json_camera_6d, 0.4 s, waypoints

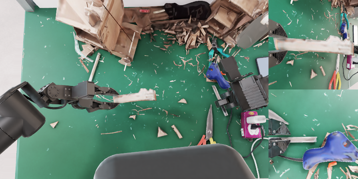R 338 49 857, 0 19 98, 94 -33 7, 12. L -69 36 805, 75 9 65, 5 98 -20, 30. Camera 870, 0 -20 -98
{"right": {"position": [0.338, 0.049, 0.857], "rotation": [-0.336, -0.924, 0.182, 0.942, -0.330, 0.065], "gripper": 0.012}, "left": {"position": [-0.069, 0.036, 0.805], "rotation": [0.657, -0.183, -0.731, 0.051, 0.979, -0.199], "gripper": 0.030}}

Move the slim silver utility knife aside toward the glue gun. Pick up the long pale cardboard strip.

{"right": {"position": [0.338, 0.053, 0.862], "rotation": [-0.339, -0.922, 0.187, 0.941, -0.332, 0.067], "gripper": 0.000}, "left": {"position": [-0.060, 0.036, 0.804], "rotation": [0.641, -0.158, -0.751, 0.014, 0.981, -0.194], "gripper": 0.000}}
